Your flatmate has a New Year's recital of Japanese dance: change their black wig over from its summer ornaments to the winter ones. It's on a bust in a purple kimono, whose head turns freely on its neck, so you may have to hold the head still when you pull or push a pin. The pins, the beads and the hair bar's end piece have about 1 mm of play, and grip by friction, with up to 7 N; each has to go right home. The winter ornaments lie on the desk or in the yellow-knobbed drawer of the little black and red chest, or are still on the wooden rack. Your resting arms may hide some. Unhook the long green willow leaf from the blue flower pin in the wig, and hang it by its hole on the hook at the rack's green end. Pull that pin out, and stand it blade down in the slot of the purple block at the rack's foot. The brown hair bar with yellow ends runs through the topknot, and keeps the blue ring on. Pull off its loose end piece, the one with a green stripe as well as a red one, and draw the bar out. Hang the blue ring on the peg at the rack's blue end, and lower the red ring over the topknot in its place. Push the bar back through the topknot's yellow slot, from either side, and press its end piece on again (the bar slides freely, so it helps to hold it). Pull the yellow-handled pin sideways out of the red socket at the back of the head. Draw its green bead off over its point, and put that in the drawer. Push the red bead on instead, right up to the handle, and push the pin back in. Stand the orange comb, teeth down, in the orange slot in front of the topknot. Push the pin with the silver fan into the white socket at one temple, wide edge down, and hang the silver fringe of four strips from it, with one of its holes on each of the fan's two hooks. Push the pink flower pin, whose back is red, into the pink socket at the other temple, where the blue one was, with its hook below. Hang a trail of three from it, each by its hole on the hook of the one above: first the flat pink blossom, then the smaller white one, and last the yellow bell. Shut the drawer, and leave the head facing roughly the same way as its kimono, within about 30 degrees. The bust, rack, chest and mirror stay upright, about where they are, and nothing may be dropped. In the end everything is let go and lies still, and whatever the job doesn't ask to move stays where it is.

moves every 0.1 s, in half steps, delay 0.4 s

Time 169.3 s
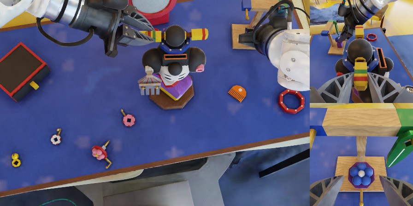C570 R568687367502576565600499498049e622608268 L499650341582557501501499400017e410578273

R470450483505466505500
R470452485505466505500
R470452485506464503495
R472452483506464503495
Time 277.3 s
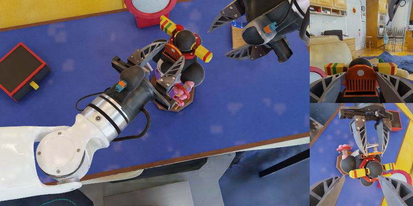C570 R530630327448585508442458570046e624568266 L509646332564506576576501435041e399596258

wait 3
L500504500500500498490
L502510500501498496490
L502516500
L502514500
L500512502
L500514500
L500510500
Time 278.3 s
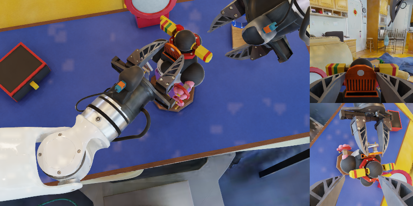C570 R530630327448585508442458570046e624568266 L509647332564505577577500436041e400597258

L500508500
L500508500
L500508500
L500508498
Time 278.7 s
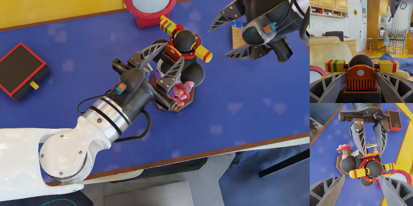C570 R530630327448585508442458570046e624568266 L509648332564504577577500436041e400598259

L500508498
L500508498
L500508498
L500508498
L500508498
L500508498
L500508498
L500508498
L500500498
L498492498
L498486498
L500480500
L500486500
L500492500
